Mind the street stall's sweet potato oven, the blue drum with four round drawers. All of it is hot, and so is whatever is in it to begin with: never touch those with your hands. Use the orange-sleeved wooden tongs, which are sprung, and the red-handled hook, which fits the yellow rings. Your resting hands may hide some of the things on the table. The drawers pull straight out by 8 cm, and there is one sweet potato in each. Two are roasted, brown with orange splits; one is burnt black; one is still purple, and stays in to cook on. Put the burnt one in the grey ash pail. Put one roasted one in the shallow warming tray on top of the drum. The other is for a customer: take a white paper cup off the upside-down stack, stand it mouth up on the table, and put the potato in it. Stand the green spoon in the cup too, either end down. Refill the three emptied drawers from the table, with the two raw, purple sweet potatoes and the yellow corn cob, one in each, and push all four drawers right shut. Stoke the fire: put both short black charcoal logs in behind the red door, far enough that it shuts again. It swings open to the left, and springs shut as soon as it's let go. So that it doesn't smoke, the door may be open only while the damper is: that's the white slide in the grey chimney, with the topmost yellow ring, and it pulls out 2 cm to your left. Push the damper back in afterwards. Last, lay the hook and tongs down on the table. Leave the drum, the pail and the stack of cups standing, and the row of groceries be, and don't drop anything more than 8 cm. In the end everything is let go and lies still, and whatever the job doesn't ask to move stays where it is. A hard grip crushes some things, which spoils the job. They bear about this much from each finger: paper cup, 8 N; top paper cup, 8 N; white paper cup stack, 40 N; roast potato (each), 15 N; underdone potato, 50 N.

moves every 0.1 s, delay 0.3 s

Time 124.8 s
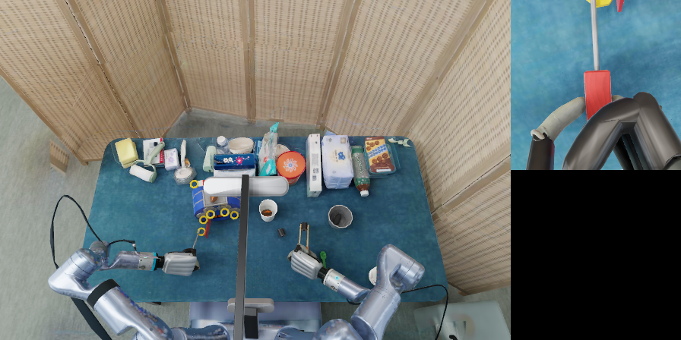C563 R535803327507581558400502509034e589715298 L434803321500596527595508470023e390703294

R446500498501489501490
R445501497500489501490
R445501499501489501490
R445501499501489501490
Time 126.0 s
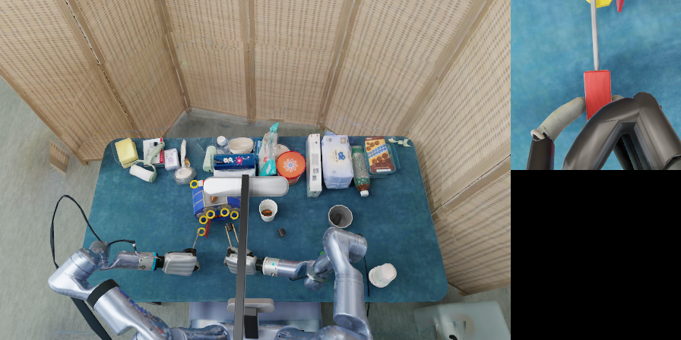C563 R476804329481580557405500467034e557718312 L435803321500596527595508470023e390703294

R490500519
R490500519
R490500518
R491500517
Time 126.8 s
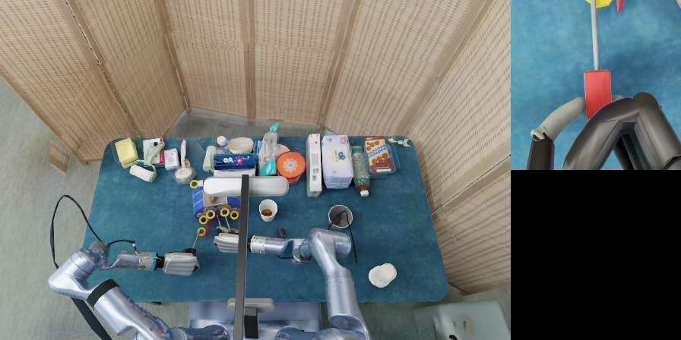C563 R468803346480580557405500468034e548718313 L435803321500596527595508470023e390703294

R500501498
R499501498
hold
hold
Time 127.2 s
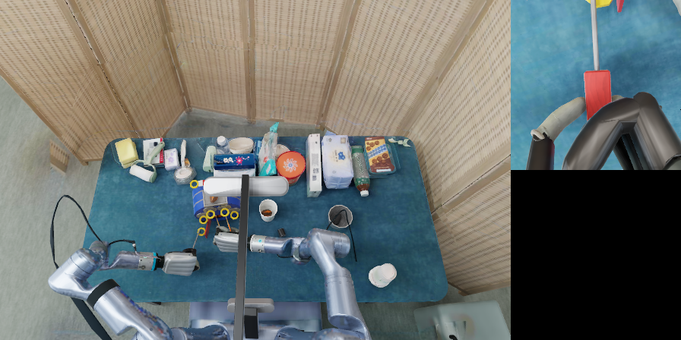C563 R468804346480579558406501467039e548718313 L435803321500596527595508470023e390703294

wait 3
R504500489
R508499478
R512499470
R514497468
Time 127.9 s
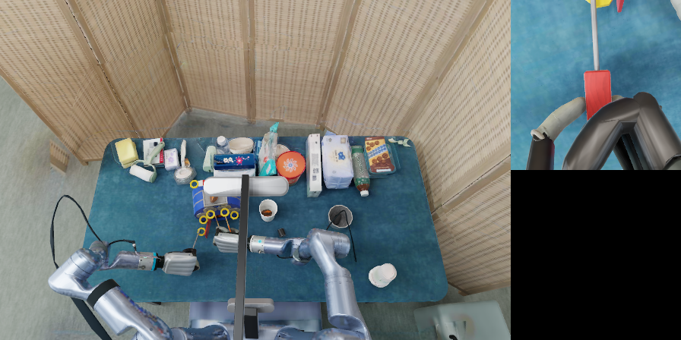C563 R468804344480579558406501467039e549719313 L435803321500596527595508470023e390703294

R517497467
R519497470
R534499483
R547500493498502499500
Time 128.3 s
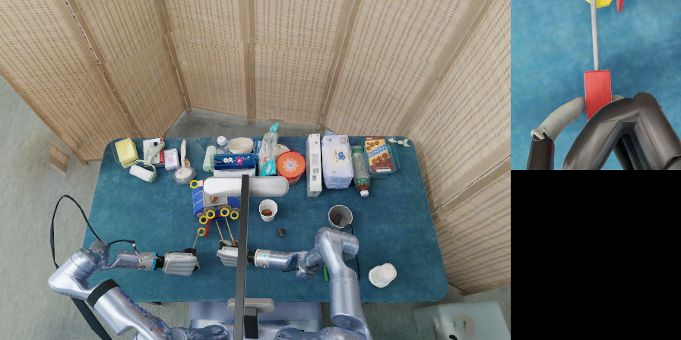C563 R472804332480579558406501467039e555718313 L435803321500596527595508470023e390703294

R558498501
R559496500499501499500
R561497501499502499500
R561497501
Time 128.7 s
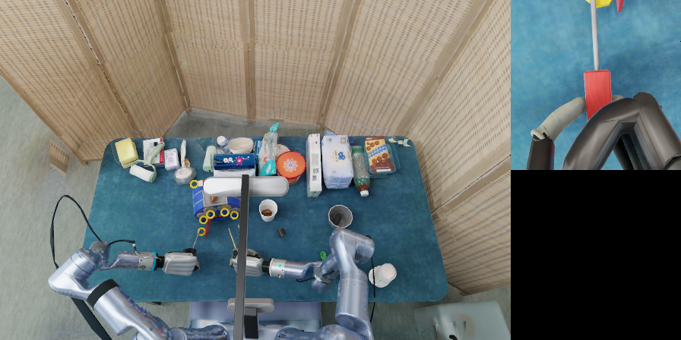C563 R489803325481581556405500468039e566716310 L435803321500596527595508470023e390703294

R561500501499501499500
R561502500499501499500
R549504499
R537505499500501499500
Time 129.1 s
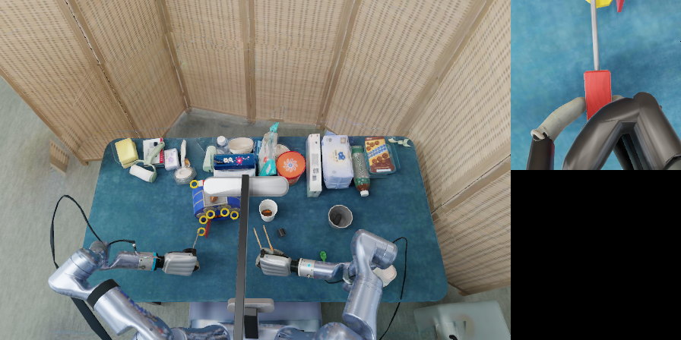C563 R513802326483582554404500471039e578713306 L435803321500596527595508470023e390703294

R518502499
R507500499
hold
hold
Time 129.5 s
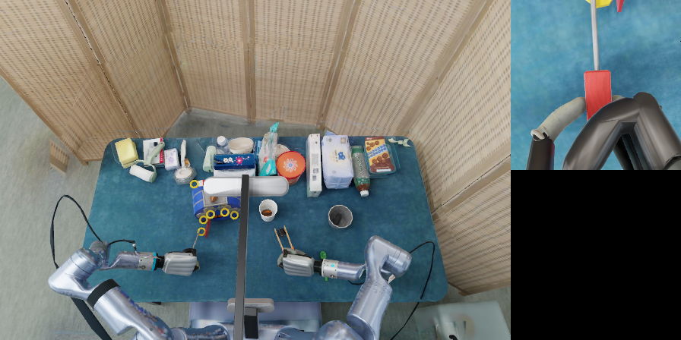C563 R528804326485583554404501472039e584714303 L435803321500596527595508470023e390703294

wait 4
R499511500
R499523500499501499500
R498525499
R498520500
R498510501500501501478
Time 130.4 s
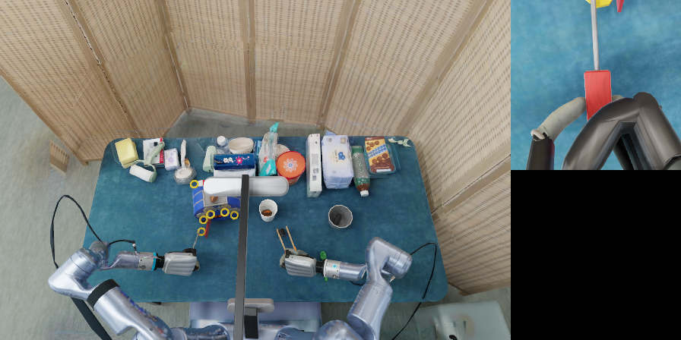C563 R529806326485583554404501472039e585715302 L435803321500596527595508470023e390703294

R498503500500501501478
R498500501500500500490
R498500501500500500492
R498500501500500500492
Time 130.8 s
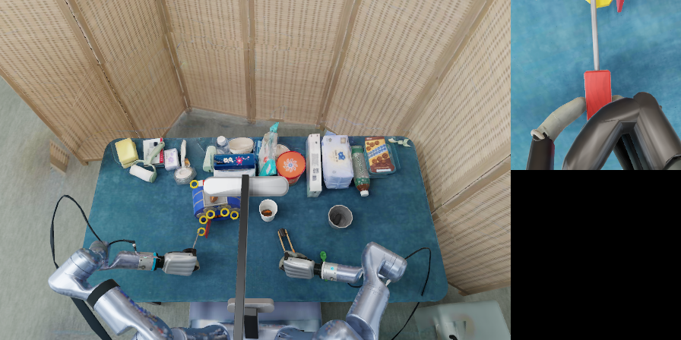C563 R529813325486583554404501473034e584721301 L435803321500596527595508470023e390703294

R499500501500500500492
R499490501
R499480501
R500474502
R501475501
R501485500
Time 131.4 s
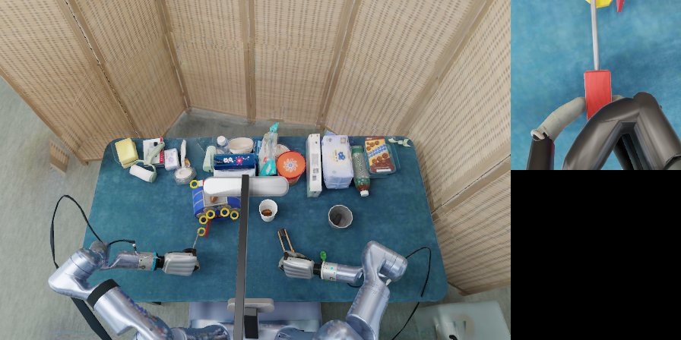C563 R528810325486583554404501473034e584719301 L435803321500596527595508470023e390703294

R501495500
hold
hold
hold
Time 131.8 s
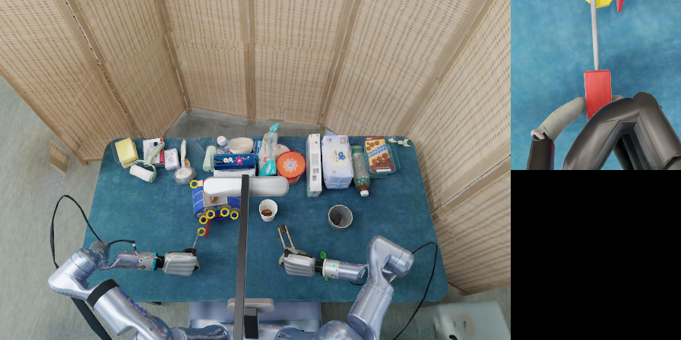C563 R528803326486583554404501473034e585712303 L435803321500596527595508470023e390703294

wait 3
R488501500
R477501500501499501490
R458500501
R446501500501499501490
R439500500501498502490
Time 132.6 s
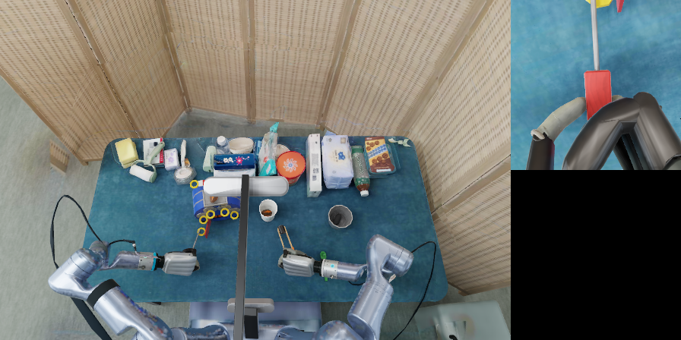C563 R526803325486583554404502473034e583711303 L435803321500596527595508470023e390703294

R440502499
R440501500501498501490
R440501499
R444501500500499501490
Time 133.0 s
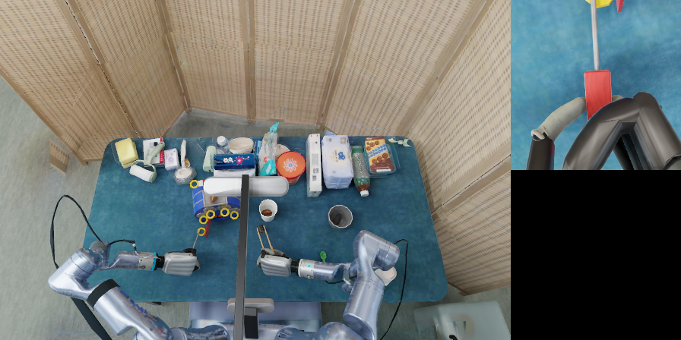C563 R505803326484581556404502471034e576714307 L435803321500596527595508470023e390703294

R448501500500499502490
R461501512
R471501522
R481500526
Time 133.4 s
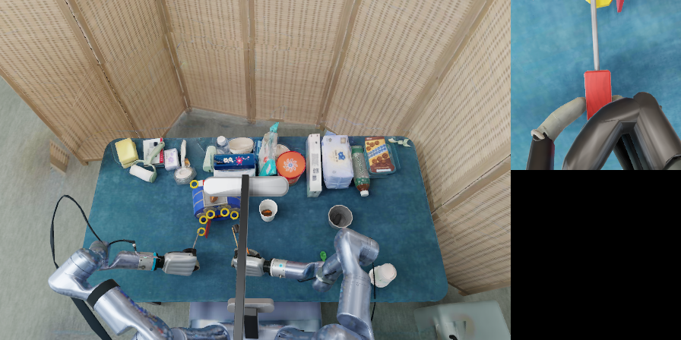C563 R480804326482580557405501468034e564718311 L435803321500596527595508470023e390703294

R485500522
R489500520
R490500520
R491500519
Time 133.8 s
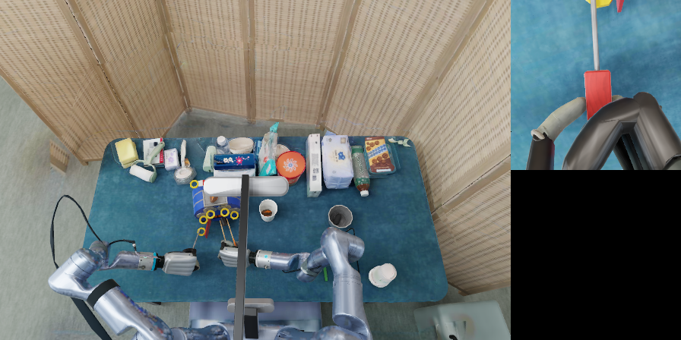C563 R472804335482580557405501468034e556719312 L435803321500596527595508470023e390703294

R492500518
R495500509501499500517
R498500502500499500517
R498501498499499500511
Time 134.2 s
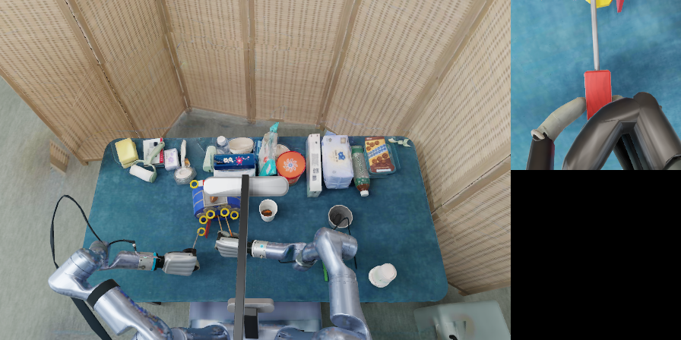C563 R469804343481580557405500469034e552719313 L435803321500596527595508470023e390703294

hold
hold
hold
hold
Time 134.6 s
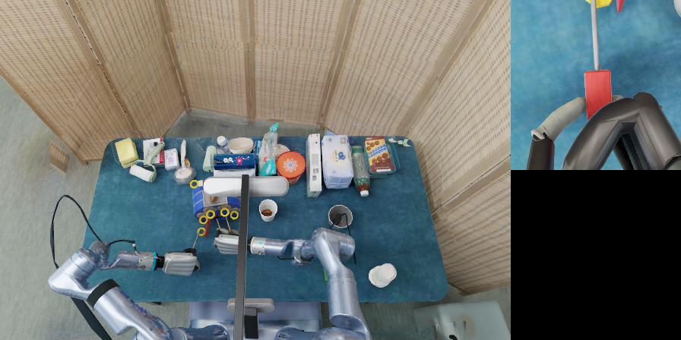C563 R468804344481580557405501467038e551719313 L435803321500596527595508470023e390703294

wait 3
R504499489
R508499478
R512498470
R514497469
R519498469
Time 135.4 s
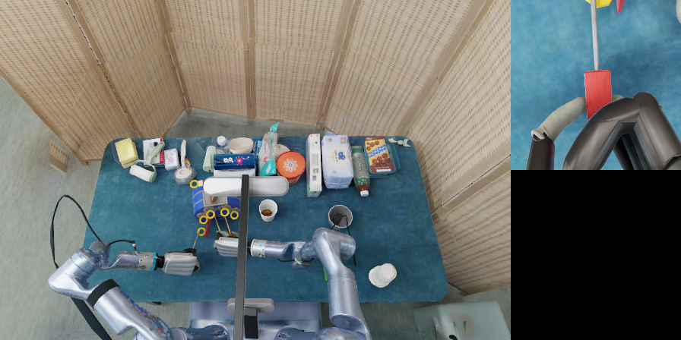C563 R469805339480580557406501466038e554719312 L435803321500596527595508470023e390703294

R523498472500502500500
R538503480501503501500 L510500496501500500490
R551506485501504501500 L520500492502501499490
R559508488504504500500 L529500494
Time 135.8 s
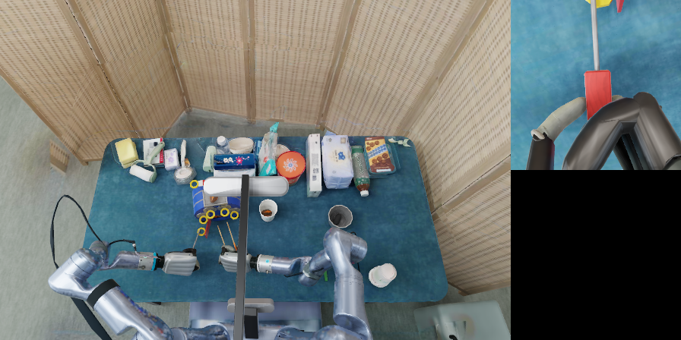C563 R476804326481579558406502467039e563720311 L435803321500596527595508470023e390703294

R558507486504504501500 L532500498
R558507486504504501500 L533499506
R558507487504504501500 L532499512
R559507487504504501500 L525500515
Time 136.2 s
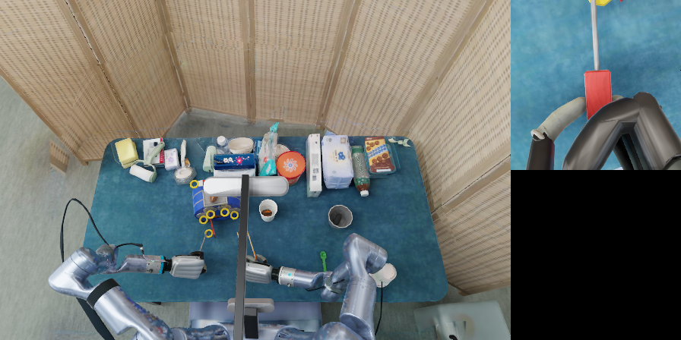C563 R497806320482577562404501471039e576723305 L445803319501596529595508469023e391702295

R559508486504504501500 L518500514
R558507486504504501500 L512500514
R557507486504503501500 L510500515
R542511490503502500500 L507500516
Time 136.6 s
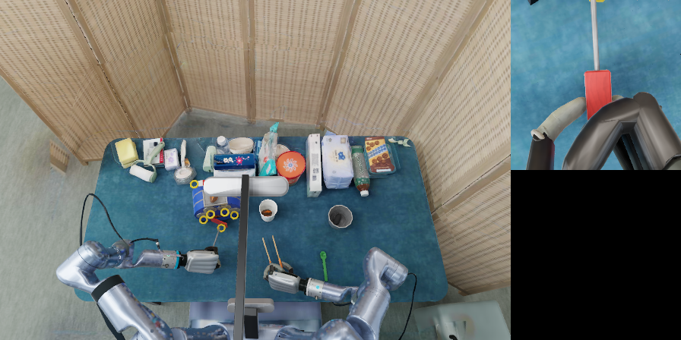C563 R517809315484573566403501476039e587727296 L454803324502596529595508469023e394702298

R525515493 L506501516
R509515497 L503500510
R503515499 L502499503
R499508499500501501523
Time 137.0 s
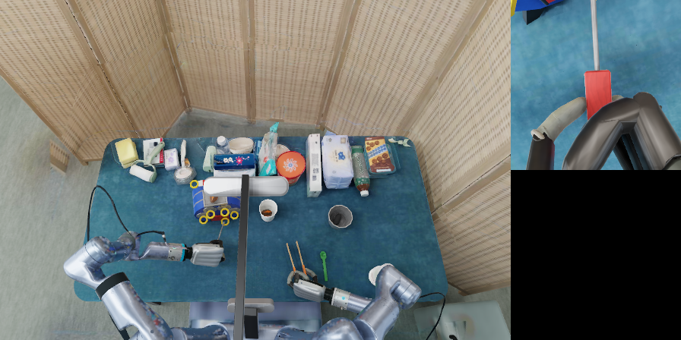C563 R537813311486570570402501479039e594732286 L457803330501596529595508469023e397703301

R499502500500501501523
R500500501500501500513
R501500501501501500505
R501500501
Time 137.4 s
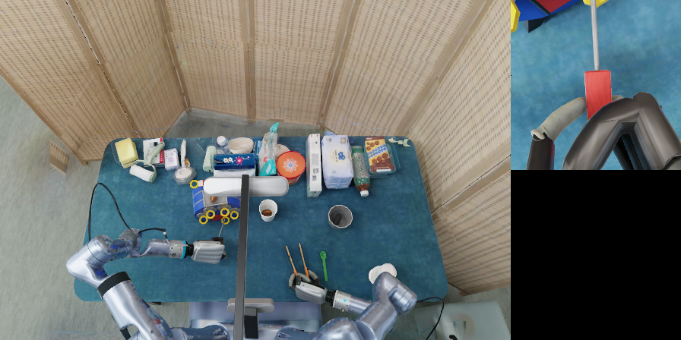C563 R538818310486570570402500480056e593737282 L458803332501596529595508469023e398703302

hold
hold
hold
hold
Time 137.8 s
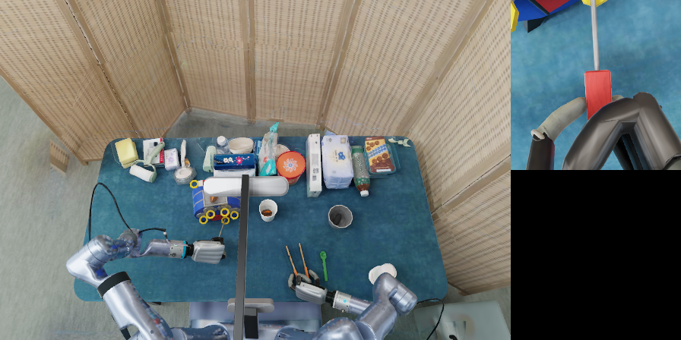C563 R538818310486570571402501480058e594736282 L458803332501596529595508469023e398702302

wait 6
R500490500 L500493500
R500480500 L500486500
R504475501499500499500 L500483501
R506474501497500499500 L499483501
R521486499490503499480 L495490491
R535499497484506498480 L491498480
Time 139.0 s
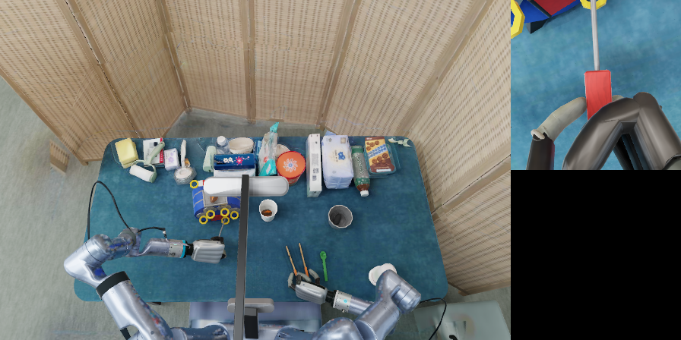C563 R538811310487570571402500481058e595731284 L458798332502596529595508469023e398699301

R542507497482508497477 L490492478500500500490
R542509498482508497489 L490480483
R536509499487506497500 L492460492501501501490
R529506500491505497500 L492447496501502502490
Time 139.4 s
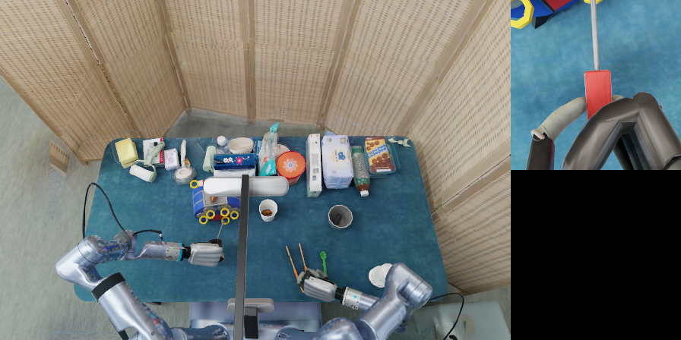C563 R547808309491581558401498488040e598723286 L457795327502596529595508468023e397694299

R516503499495502498500 L491439505502502502490
R507501500 L487440510502502502490
L480445523502502503490
L475450532502502504490
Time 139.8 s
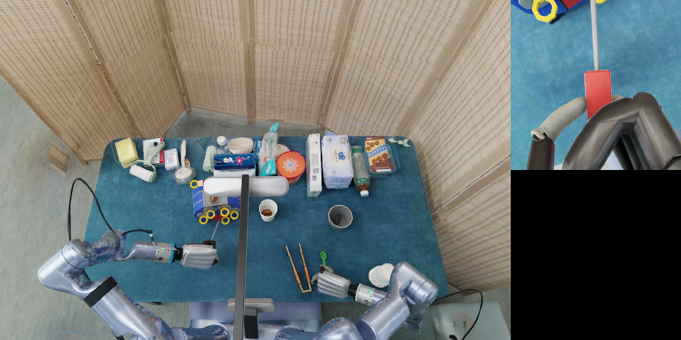C563 R559812309498590543400499497030e599719286 L454779324502596529594509467023e397680293

L469463543502502506490
L466473547501503506490
L471489539501503505490
L479499528500502504490
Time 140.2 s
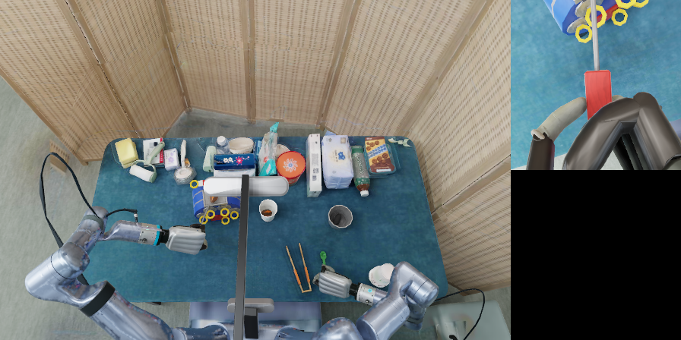C563 R560812309498590543400500497030e599719286 L444756334498596528592513464023e401669289

L483504521498501503490
L483504522499501503490
L489508521
L495511520
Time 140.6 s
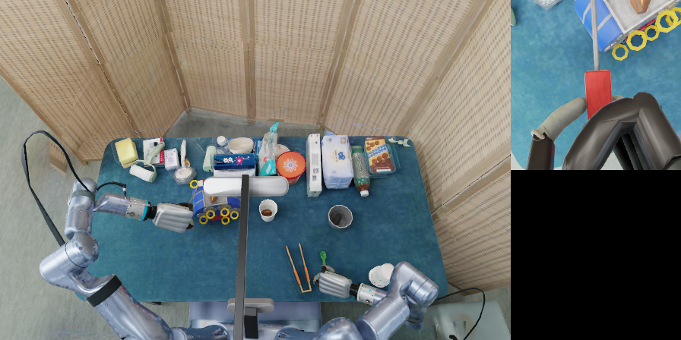C563 R560812309498591543400500497030e599719286 L435753347493596527590518461023e403676296

L498508512
L499504505
L498507501
L498513500
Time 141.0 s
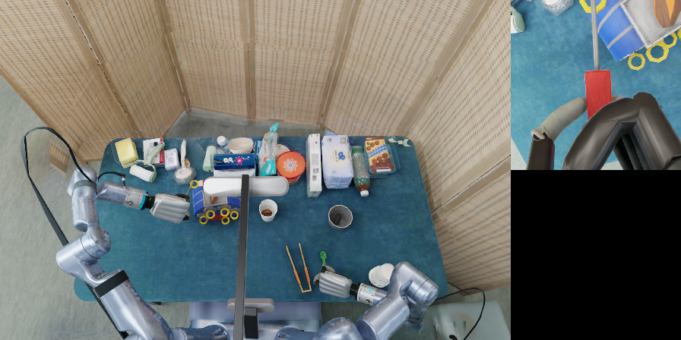C563 R560812309498591542400500497030e599719286 L432756354491596527590519460023e403684301

L497517500
L496518500
L502512501
L508505502
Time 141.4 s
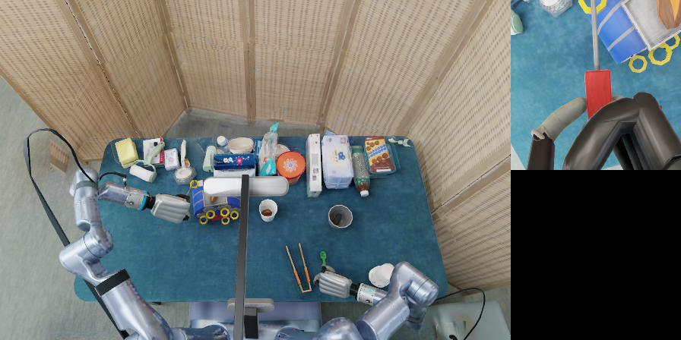C563 R560812309498591542400500497030e599719286 L432759354492596527590519460023e403687302

L512501503
L512500503
L512500503
L512500503
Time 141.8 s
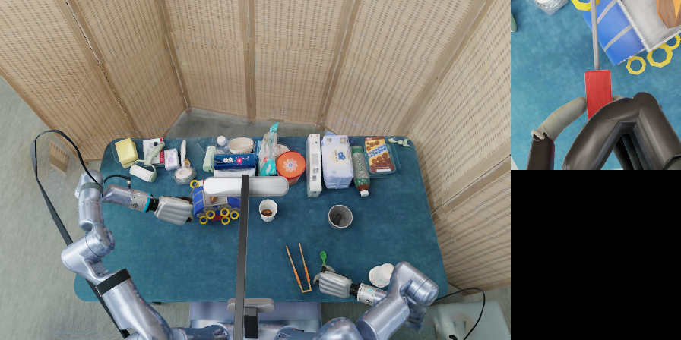C563 R560812309498591542400500497030e599719286 L434763354492596527590519460023e404688303

L508500503
L503500502
hold
hold
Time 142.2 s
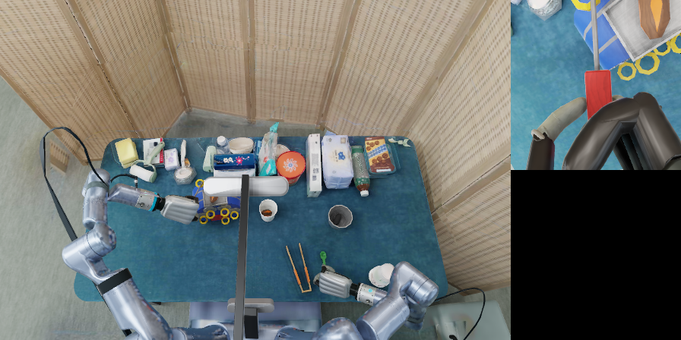C563 R560812309498591542400500497030e599719286 L438763355491596527590519460023e405686303

R500508500 L497496500
R500515500 L493491500500501500490
R498517499 L495482500
R498516500 L499477500
R498513500 L497483491
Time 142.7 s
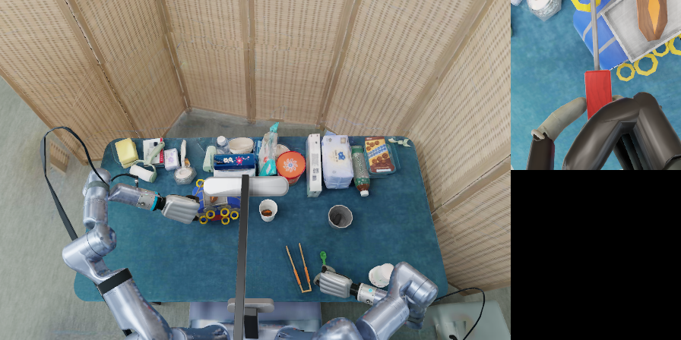C563 R561814309499591542400501496030e599721285 L438761355492596527590519460023e405684303

R498510500 L493492481
R499506501500501501487 L488505467501499498490
R499504501500501501487 L486511459503499496490
R498503500500501501481 L484528456502498496490
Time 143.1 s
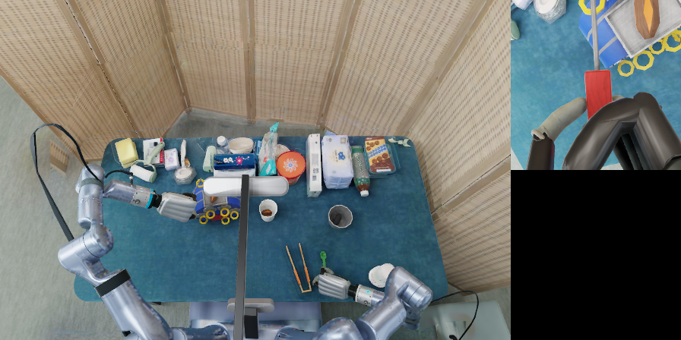C563 R561820309499591542400501496030e598726284 L437755351492596528589519459023e404680299

R498503500500501501486 L486539460502498495490
R498502500 L487549465501499496490
R499502500 L490553469500499496490
R499502500 L491556473500499496490
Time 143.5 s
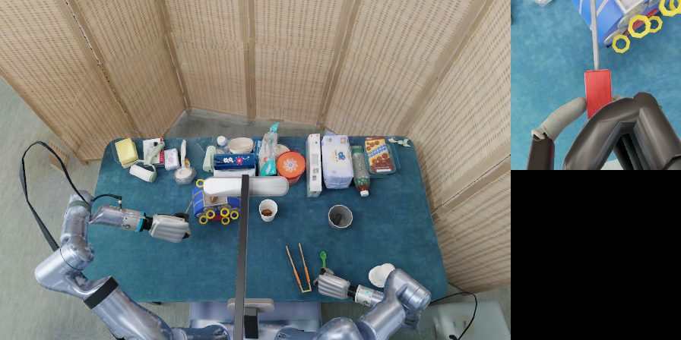C563 R561821309498591542400500497008e598728283 L432763336498594535590516460023e397678292

R499502500 L492557475500499497490
R499490500 L492557477501499497490
R499478500 L492556477501499497490
R500470501 L491554474501499496490
